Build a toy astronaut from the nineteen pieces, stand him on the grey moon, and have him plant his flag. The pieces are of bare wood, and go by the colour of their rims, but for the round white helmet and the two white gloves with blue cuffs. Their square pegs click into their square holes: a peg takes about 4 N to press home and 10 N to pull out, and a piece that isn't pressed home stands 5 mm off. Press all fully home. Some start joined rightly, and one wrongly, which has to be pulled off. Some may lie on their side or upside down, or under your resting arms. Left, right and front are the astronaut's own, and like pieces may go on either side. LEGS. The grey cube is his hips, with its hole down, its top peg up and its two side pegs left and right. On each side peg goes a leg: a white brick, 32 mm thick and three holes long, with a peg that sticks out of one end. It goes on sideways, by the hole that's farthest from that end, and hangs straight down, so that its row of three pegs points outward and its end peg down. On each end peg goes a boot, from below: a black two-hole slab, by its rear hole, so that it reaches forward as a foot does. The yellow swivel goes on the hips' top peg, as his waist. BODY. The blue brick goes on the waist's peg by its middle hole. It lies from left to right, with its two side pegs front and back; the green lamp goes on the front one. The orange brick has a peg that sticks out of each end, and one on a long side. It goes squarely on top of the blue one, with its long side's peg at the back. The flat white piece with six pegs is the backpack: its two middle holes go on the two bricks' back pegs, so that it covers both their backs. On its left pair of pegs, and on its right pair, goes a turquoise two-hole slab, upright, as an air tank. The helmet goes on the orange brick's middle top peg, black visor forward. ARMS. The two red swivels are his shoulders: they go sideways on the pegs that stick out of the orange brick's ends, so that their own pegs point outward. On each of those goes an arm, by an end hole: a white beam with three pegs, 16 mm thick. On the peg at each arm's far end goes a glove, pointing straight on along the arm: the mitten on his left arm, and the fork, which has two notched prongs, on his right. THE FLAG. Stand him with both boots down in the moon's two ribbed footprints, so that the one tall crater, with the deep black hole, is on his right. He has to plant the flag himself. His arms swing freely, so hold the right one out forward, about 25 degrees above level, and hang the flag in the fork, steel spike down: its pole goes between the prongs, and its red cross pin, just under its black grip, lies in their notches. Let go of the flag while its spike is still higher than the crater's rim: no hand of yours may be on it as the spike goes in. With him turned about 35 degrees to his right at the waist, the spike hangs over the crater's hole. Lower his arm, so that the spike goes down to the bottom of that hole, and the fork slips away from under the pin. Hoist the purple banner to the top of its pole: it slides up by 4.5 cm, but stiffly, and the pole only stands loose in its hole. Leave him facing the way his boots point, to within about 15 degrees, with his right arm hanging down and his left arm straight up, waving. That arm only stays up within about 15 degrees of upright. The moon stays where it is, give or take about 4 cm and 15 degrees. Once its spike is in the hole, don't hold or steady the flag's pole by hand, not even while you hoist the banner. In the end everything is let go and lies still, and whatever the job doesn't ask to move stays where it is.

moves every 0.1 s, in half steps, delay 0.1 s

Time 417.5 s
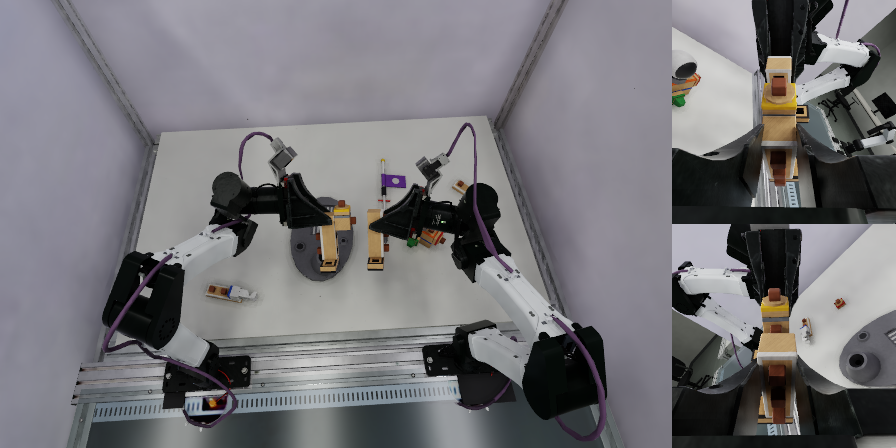C560 R518672353403497525517567572032 L497672356599488493486433427031

R482504495
R485504499
R480504499
R478504502
R480504503
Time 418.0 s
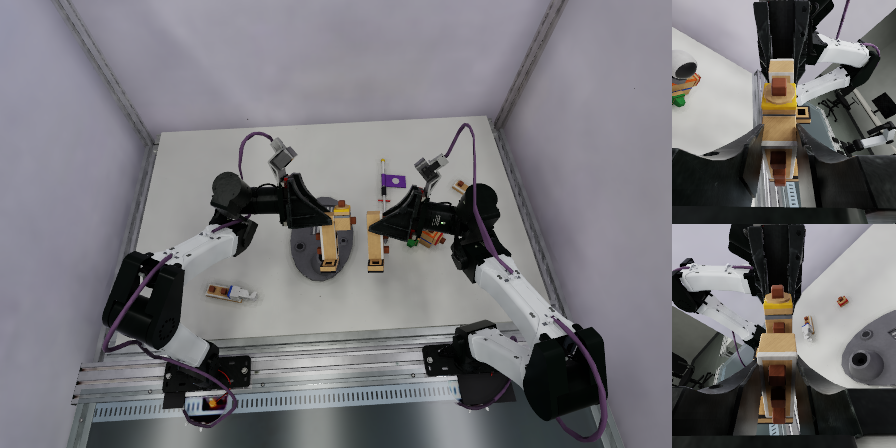C560 R517673352403498523516568572032 L497672356599488493486433427031

R486502506
R490500506
R492500507
R493498505
R493500505
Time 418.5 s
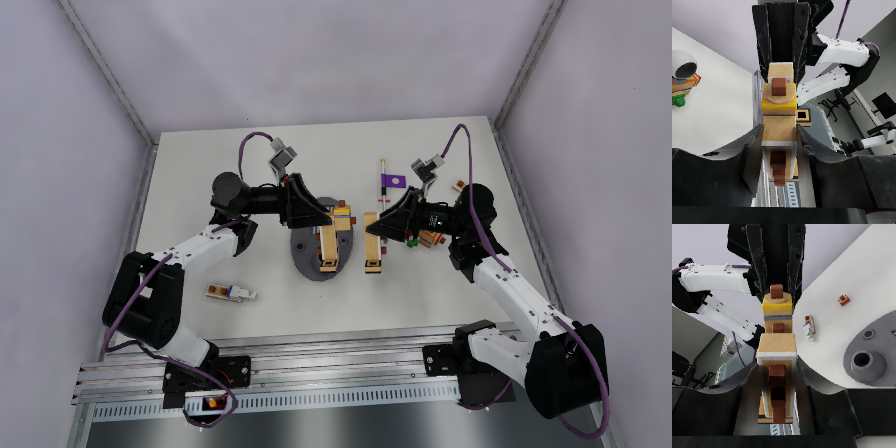C560 R516673352403498523515568571032 L497672356599488493486433427031

R494498503
R495496502
R497496501
R499494502
R499496502
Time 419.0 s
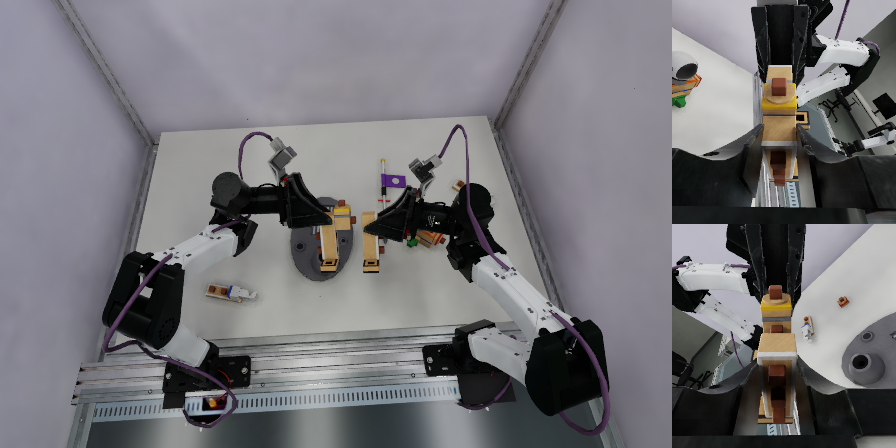C560 R515674352403498523515567573032 L497672356599488493487433427031

hold
hold
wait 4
R496500500499498497490
R491498500500494496490
R493500501500494496490
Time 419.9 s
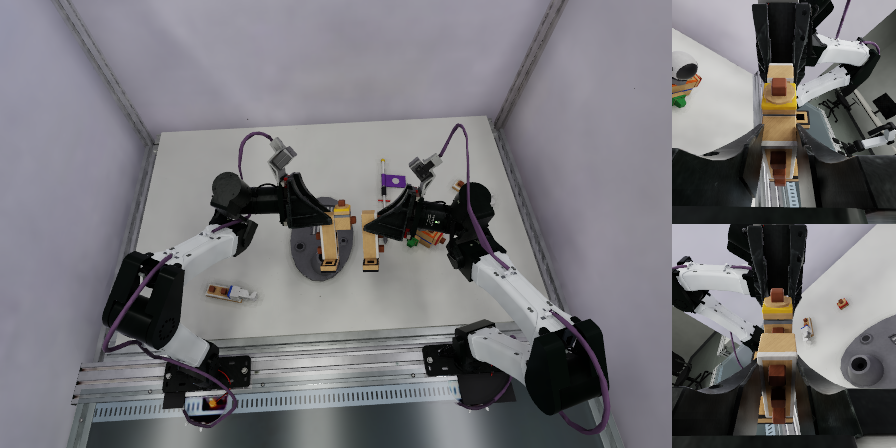C560 R515672353403497522515566574032 L497672356599488493487433427031

R496506500497496496490
R500512496495498497490
R501512494493498496490
R499512493493498496490
R499512493495498497490
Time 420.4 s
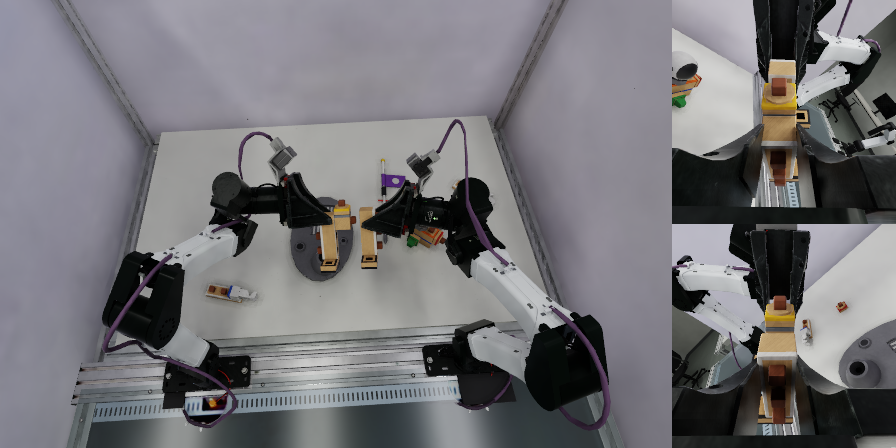C560 R514671354402497521515564575032 L497672356599488493487433427031

R501508494
R500504496
R502502496
R502502496
hold
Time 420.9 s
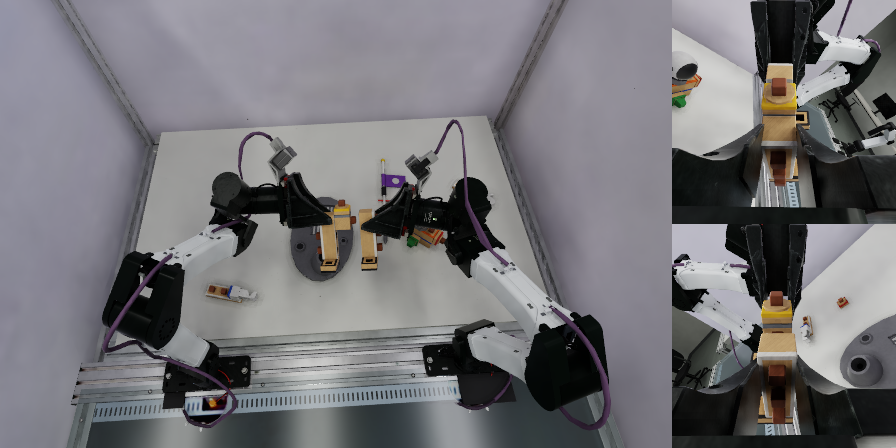C560 R514673353402499521515566574032 L497672356599488493487433427031

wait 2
R497502496
R495504493500498500490
R491506495
R488508496
R489508499
R490508502
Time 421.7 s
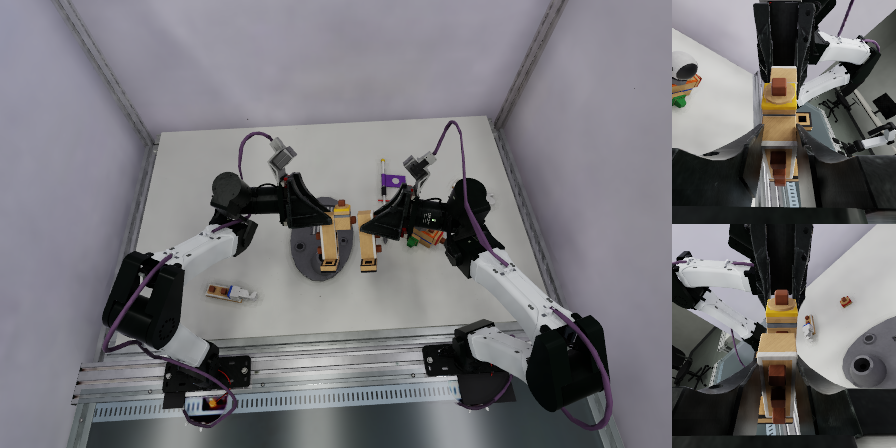C560 R513672352402499519514566574032 L497672356599488493487433427031

R493508505
R495508506
R496508507
R498508508
R498508508
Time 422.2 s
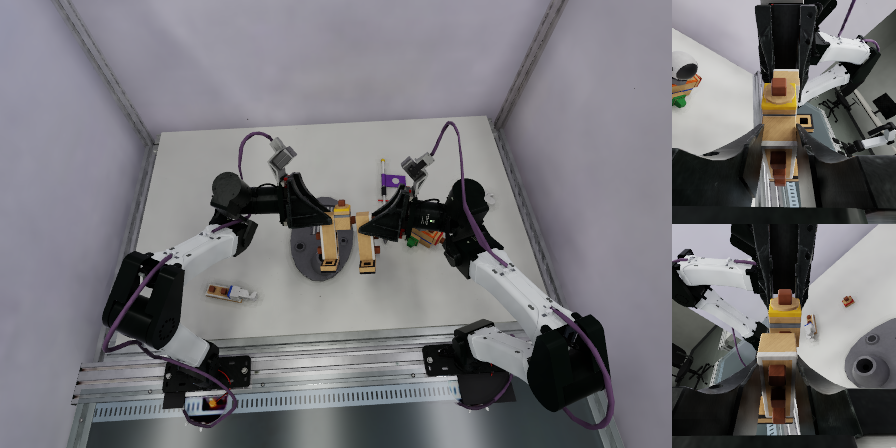C560 R512672351402499519513565574032 L497672356599488493487433427031

R497508505
R498506504
R499504502
R499506502
R499506502
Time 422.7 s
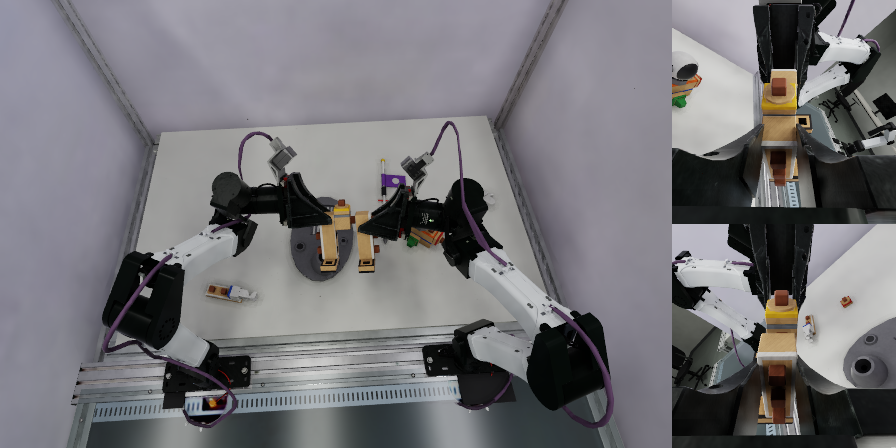C560 R512673352402499519514566574032 L497672356599488493487433427031

R500504500
R500504500
R500504500
R500504500
R500504500
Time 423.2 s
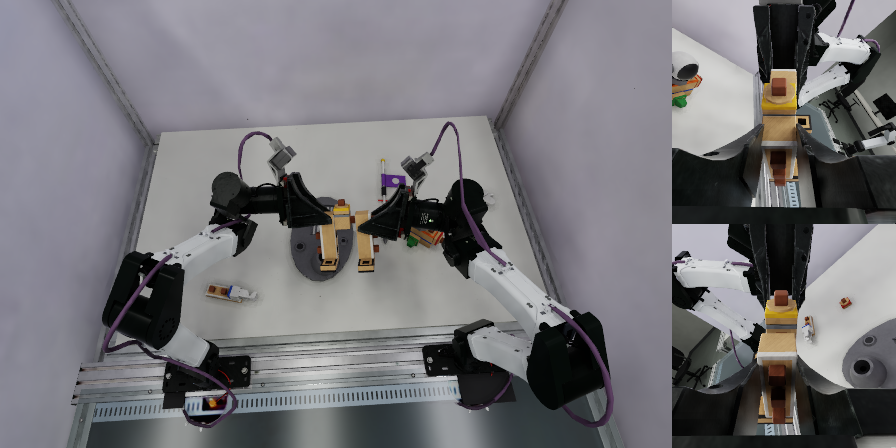C560 R512673353402499520514565574032 L497672356599488494487433427031

R501504498
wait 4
R488506496503498499490 L504496500501500498490
R479510496505498498490 L507492499504500497490
R479510496505498498490 L507490499
R480514494505496498490 L515488497
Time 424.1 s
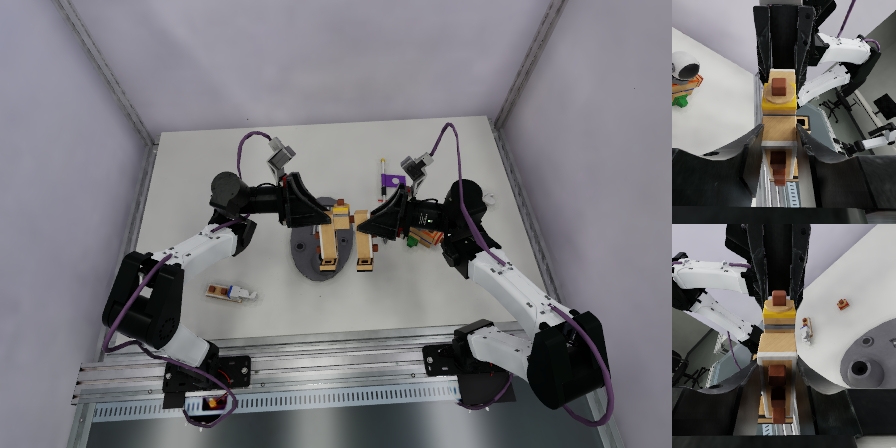C560 R511673353402499522516564575032 L497672356599488494487434426031

R484516492505494498490 L520484497505498496490
R490512493492496498490 L518484500503496495490
R489512490478498500490 L518484500503496495490
R491510491475498501490 L516484499
R493508492473498500490 L513486500
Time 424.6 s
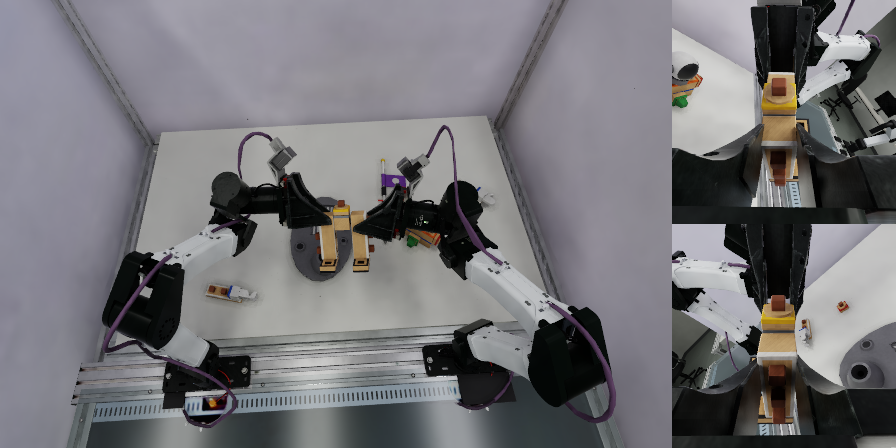C560 R510674353402498521515564575032 L497672356599488492486435426031

R497506496485500499490 L507490504499496497490
R501502498496500500490 L502494505
L502494505
R503502499500500500490 L500496504500498500490
R504500502503500499490 L497498505
R504500500 L497498505
R504500500 L497498505
R504500500 L498498504
R504498502
R504498502
R504500502
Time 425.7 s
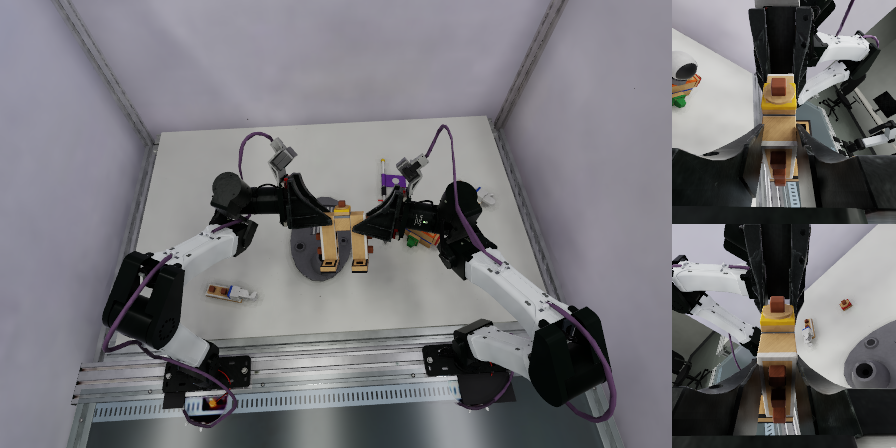C560 R510674353402498521515566574032 L497672355599488492486434426031

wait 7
R504498500502500501490 L495500502
R508498502 L489504503497500501490
R511496501504500500490 L486506502
R511496501 L486504502499500502490
R510496503500500500490 L487506503
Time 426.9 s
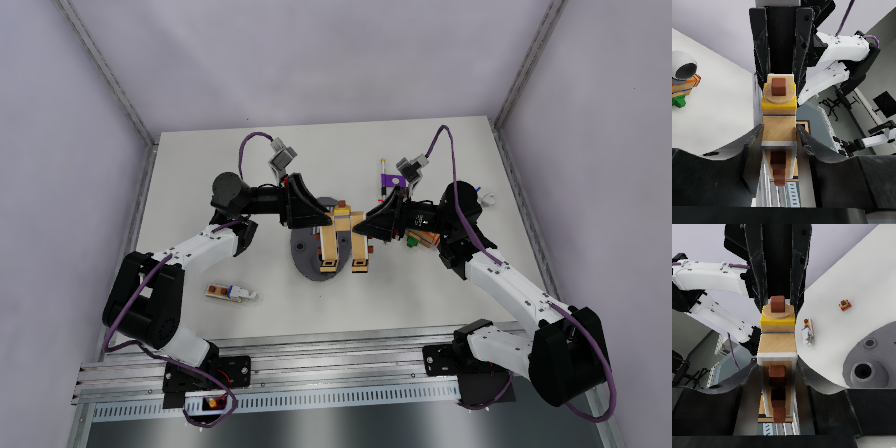C560 R510674353402498521515565575031 L497672355599488492486434426031

R510496503 L487506503
R510496503 L487504503
R510496503 L487504503
R510496503 L487504503
R510496503 L487504503
R510496503 L487504503
R510496503 L487506503
R510496503 L487504503
R510496503 L487506503
R510496503 L487504503
R510496503 L487504503
R510496503 L487504503
R510496503 L487504503
R506498501 L493502501
R502500501 L497500501502500501490
R500502500 L500500500
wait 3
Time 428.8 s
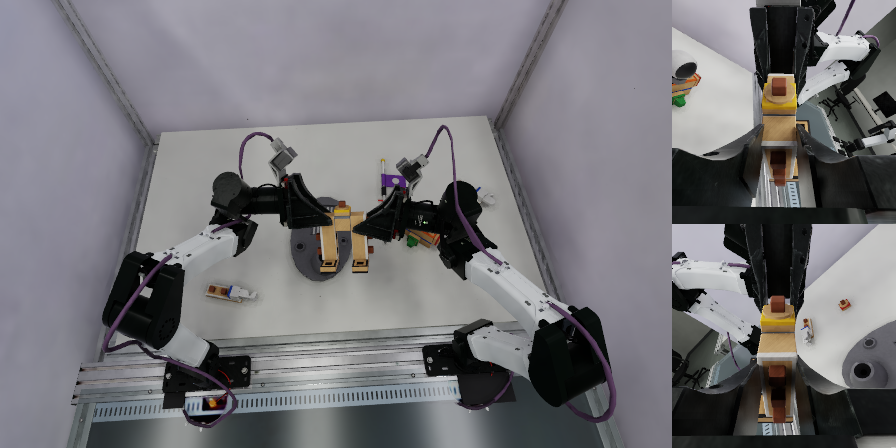C560 R510674353402498521515565575031 L498672355599488492486434426031

hold
hold
hold
hold
hold
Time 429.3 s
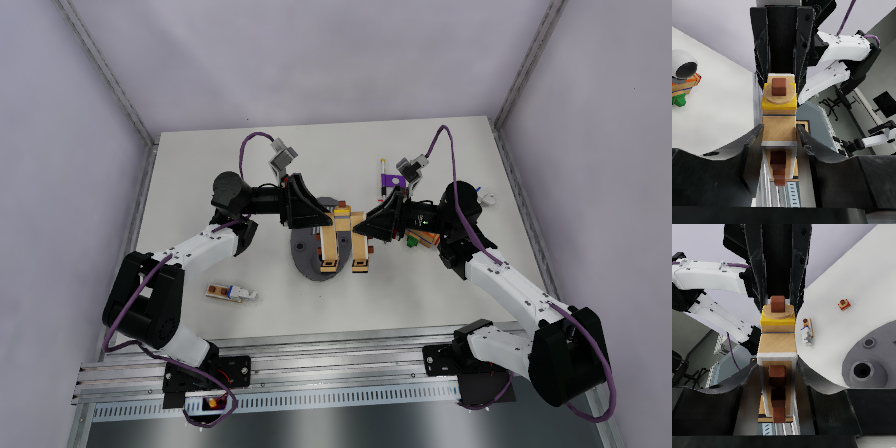C560 R510674353402499521515565575031 L498672356599488492487434426031

L498496499
L498496499
L498494499
L498496499
L498496499
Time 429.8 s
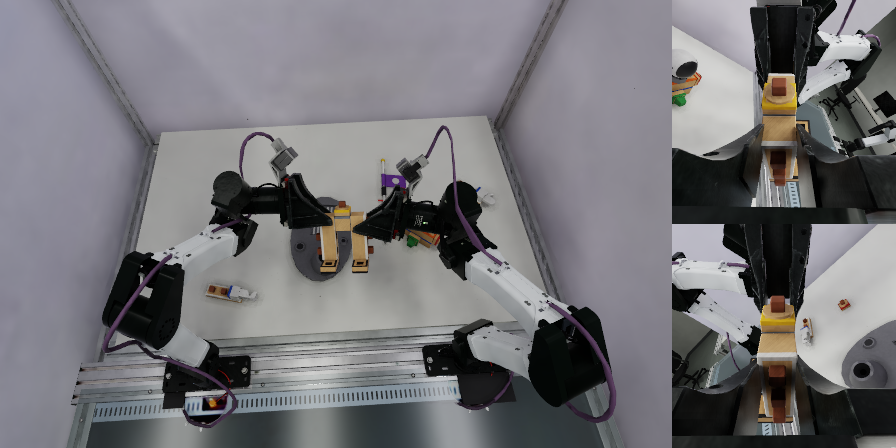C560 R510674353402498521515565575031 L498672356599489492487434426031

hold
hold
R499502493498494499522
R500504487498490499522
R523504482498490499521
R543504482498494499500 L504500497
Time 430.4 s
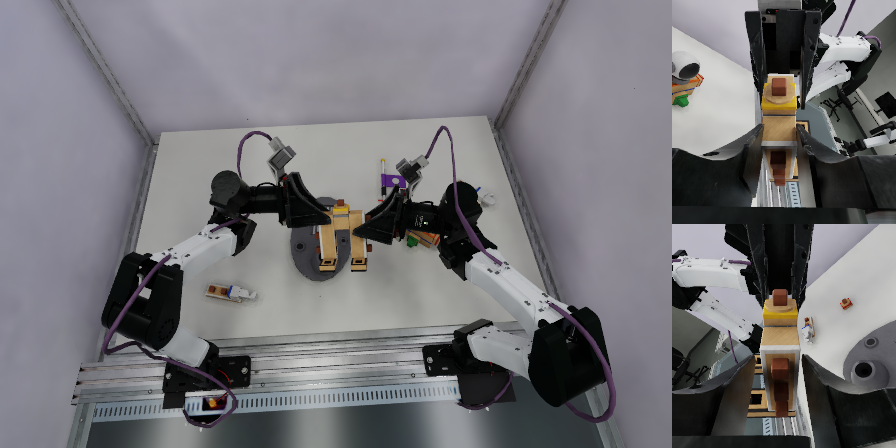C560 R510674352402498519514565575051 L497671356599488494487434426031

R564506486501498498500 L508504493
R568504481505500496500 L507504495
R565522491507502490500 L508502506501496498490
R563542504508506484500 L509500518505490496490
R545546505507504486500 L509498518505488496490
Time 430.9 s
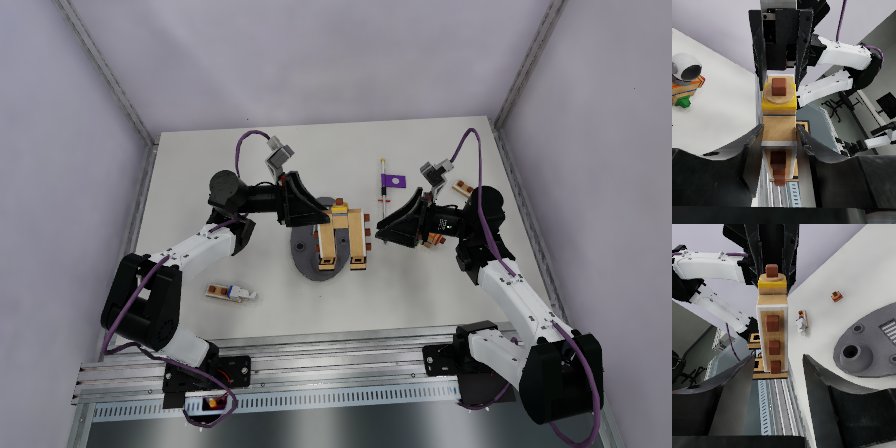C560 R523676352403500523518563575052 L496671356599488494488435425031

R542558510507506481500 L517500532506480492490
R544564511512508477500 L528504542507472490490
R551566515516510474500 L533506549508466488490
R561568513518512473500 L533512558507462490490
R561564504521510473500 L532522564506458492490
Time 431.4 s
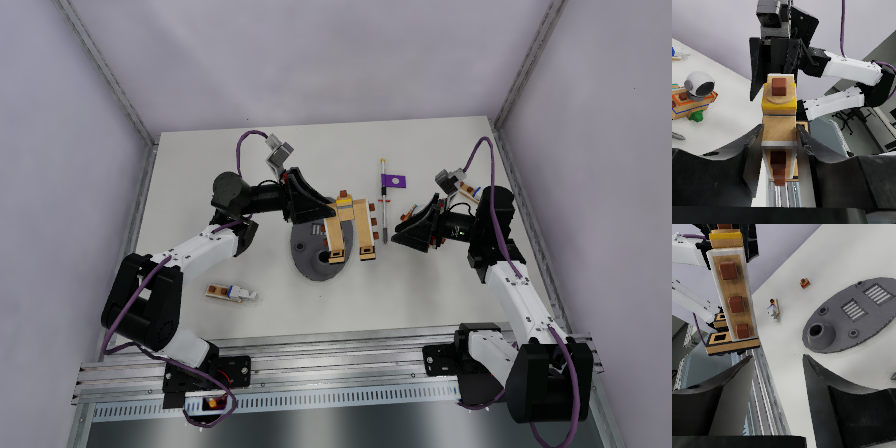C560 R533688355406510532532557575052 L499669360599484503493439421031

R561558500522508471500 L529528567505458494490
R564552497523508469500 L526534567506456497490
R569546497525508470500 L523538568505454498490
R565534500524506472500 L519540564504456500490
R565536504525504470500 L515548562503456504490
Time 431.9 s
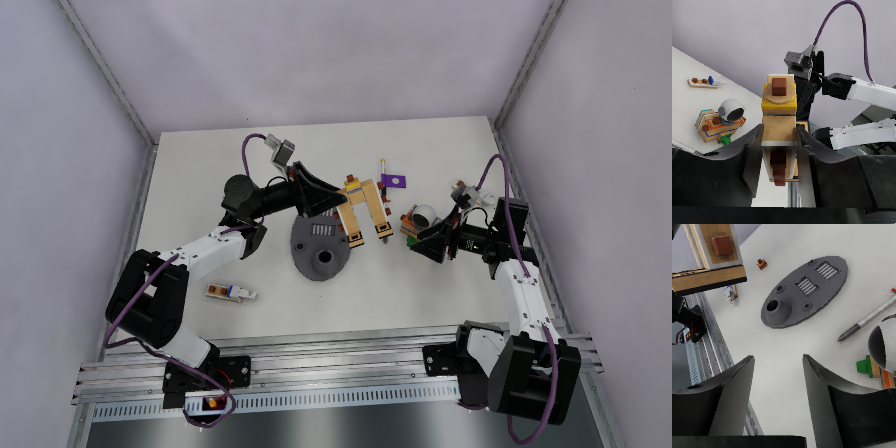C560 R547700357413522545550543575052 L504669369595478523508445417031

R564534511525502465500 L511554562502456505490
R562532516525502465500 L509556556501458507490
R560536529521500464500 L506562555500458509490
R556540540519496463500 L503566551499456511490
R554542548515496463500 L499568549499458511490
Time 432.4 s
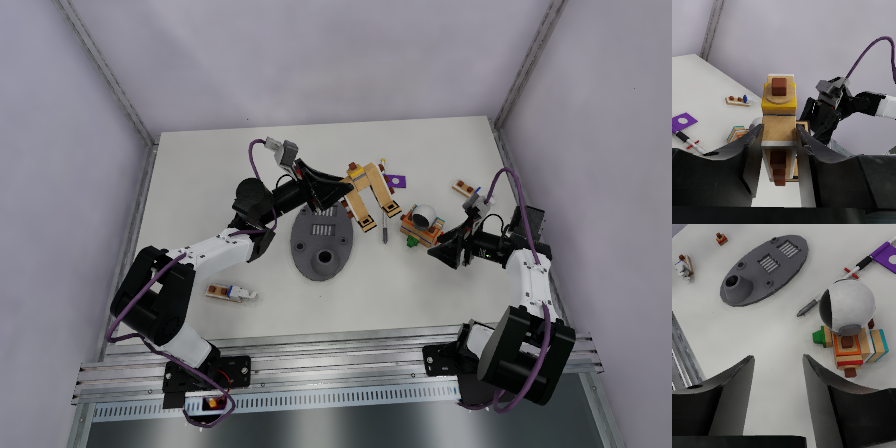C560 R559709359421532552560526576052 L507671377587477543527449418031

R551542553514496464500 L494574551500454513490
R550540560514496464500 L490576554502450517490
R548534563516496465500 L484580553502446522490
R546530564517496468500 L481580549503444524490
R541524560516496470500 L473580544502444526490
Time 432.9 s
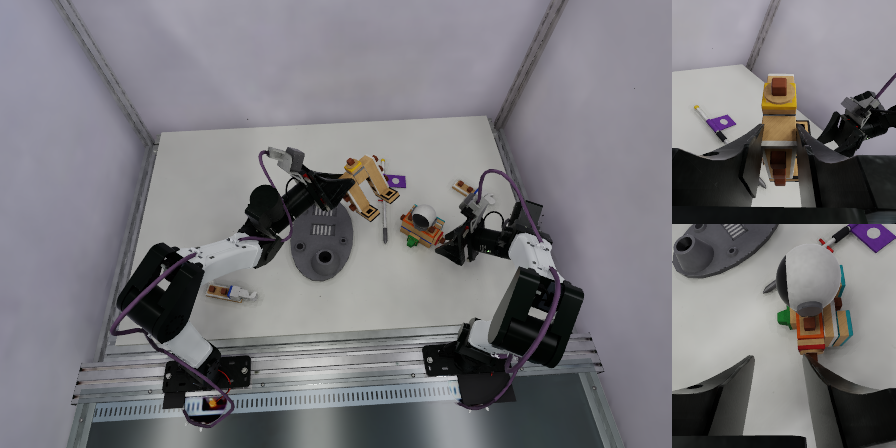C560 R567720366427544551563515577052 L507677385575481564550454427031

R539522559516496472500 L467584542501444528490
R534520556513496475500 L461586536502444530490
R528522550511494479500 L458584530501446532490
R519510541508494484500 L455582522500446534490
R510496532511494488500 L451578515500448536490
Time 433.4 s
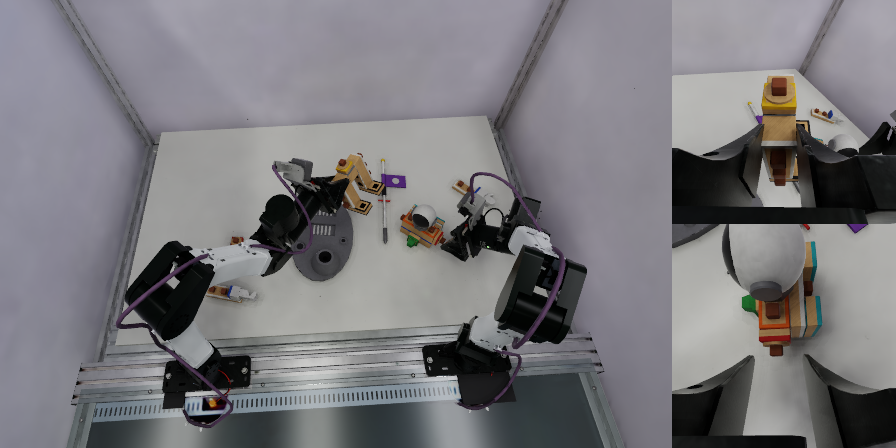C560 R573728372432552552564506577052 L503686391554488583576464446031

R504486527509494491500 L447576511500448536490
R501482523510494494500 L444578505498450539490
R501482521507494495500 L440580498495452540490
R501482521507494495500 L441578492495454540490
R501486516506496497500 L444572487496458538490
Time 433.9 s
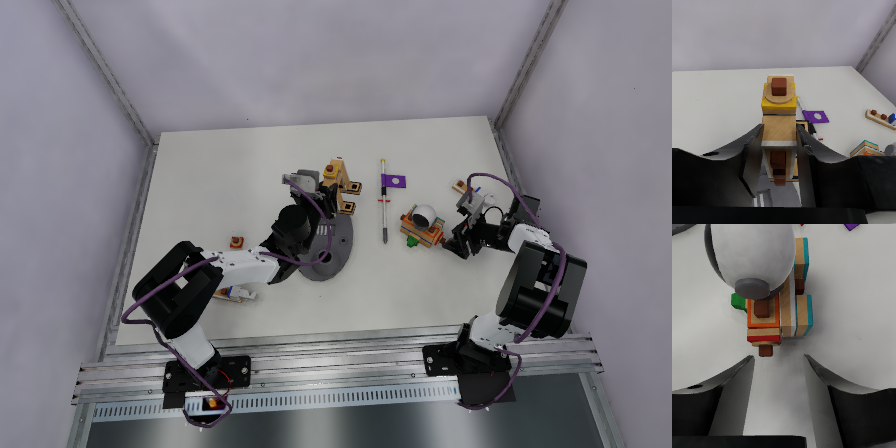C560 R574728374434553553563501577052 L495694393530495595593481470031

R497496505 L448570482494462537490
R496502498 L458560481496470529490
R498504499 L469548482498476521490
R499502497 L478550486499484515490
L486552488499492511490
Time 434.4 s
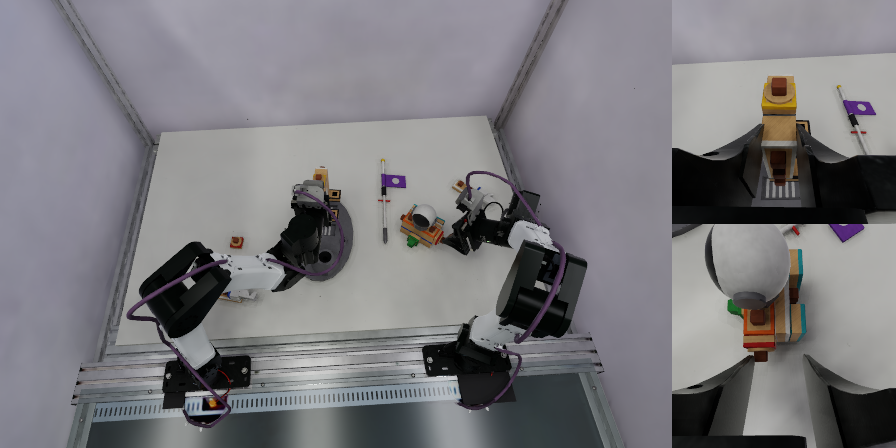C560 R574727376433552553562499578052 L489700391511500599599496489031

L489554490497496510490
L494548490498498508490
L496544491499500506490
L496542491
L497544489497502505490
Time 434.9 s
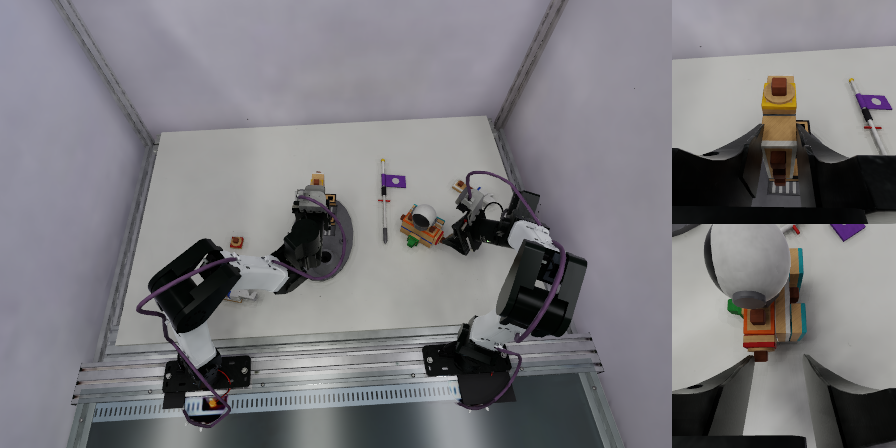C560 R574727376433552553562499578052 L488705390508501600600499492031

L498540490497502505490
L498534490
L498530490
L498528490
L498528490
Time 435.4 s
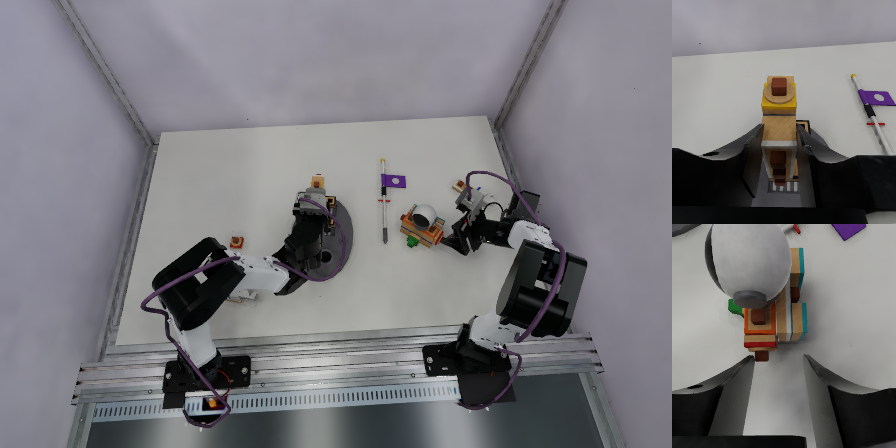C560 R574727375433552553562500578052 L487707390508501600600500492031

L498528490
L498526490
L499516493
L501502498
L502494501
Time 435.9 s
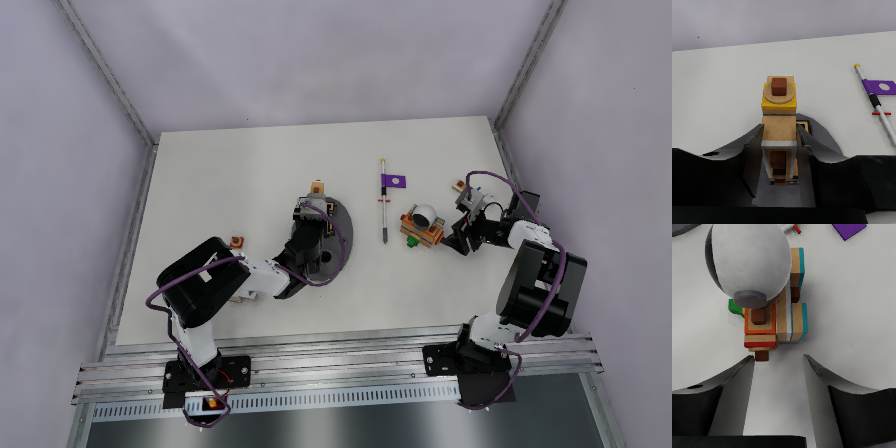C560 R574727375433552553562500578052 L487711389508503600600502492031

L502496501
hold
hold
hold
L504504497503498499490
L507508495505498498490
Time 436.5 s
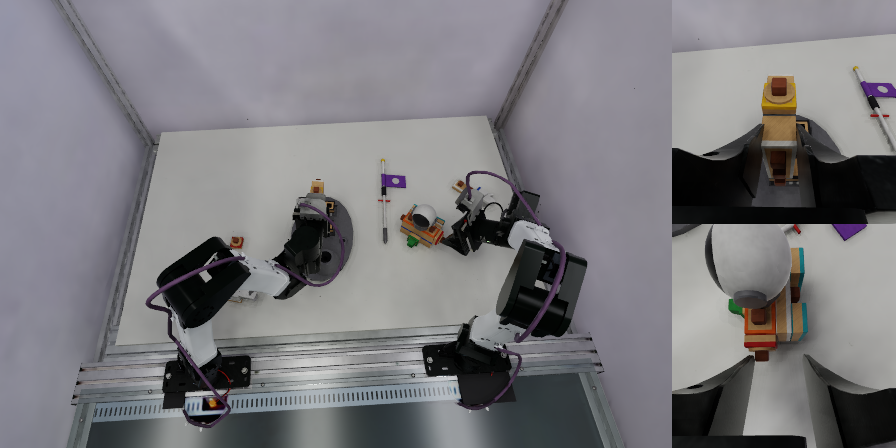C560 R574727375433552553562500578052 L487710389508502600600502492031

L508510493505496498490
L505506496504496497490
L498498499504496497490
L495494502
L495496502
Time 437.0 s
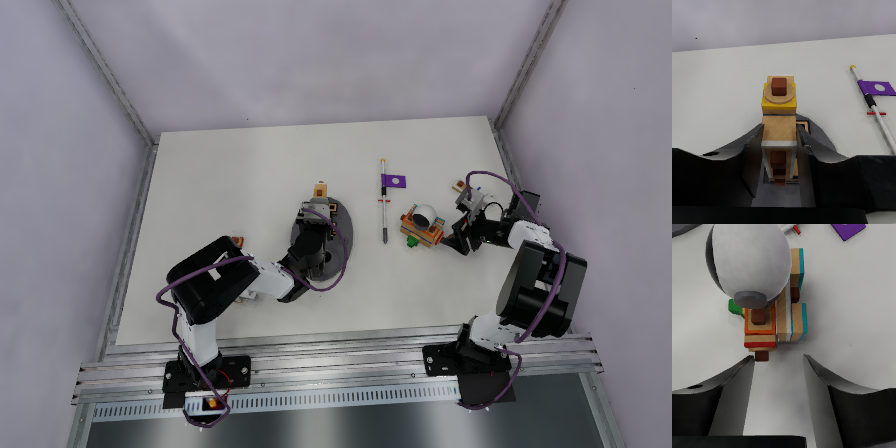C560 R574727375433552553562499578052 L489712388508500600600501492031

L495500502
L495502502
L495502502
L496502500
L497502501
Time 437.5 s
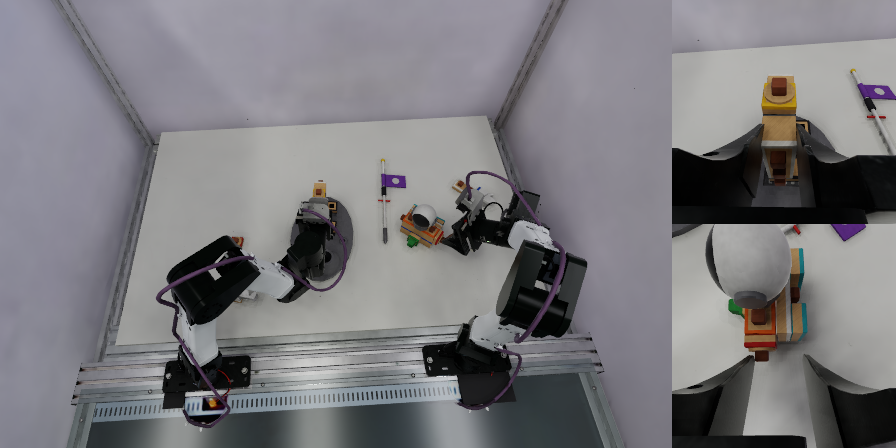C560 R574727375433552553562499578052 L489711388507499600600501493031

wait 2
L499508497
L500514496
L500514496
L499514497
L501512498
L504510497
L504514497
